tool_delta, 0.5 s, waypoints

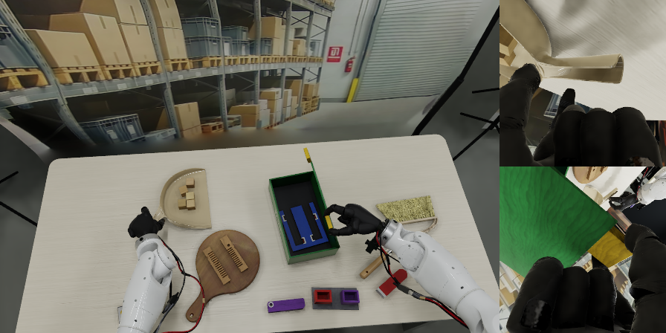R 219 1112 425, -97 13 -21, 21 0 -98, 38, tips 8 -111 206, 13 -161 199, -3 -123 128, 10 -123 116, 29 -121 107. L -349 1290 508, 32 71 63, -89 0 45, 42, tips -12 118 223, -8 167 206, -14 122 126, 0 125 114, 14 123 106. Camera 1369, -1 87 49, 100 1 0

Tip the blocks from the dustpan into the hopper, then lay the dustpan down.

R500500500500500500462t500500500i500500500 L515504515502500502503t500500500i500500500
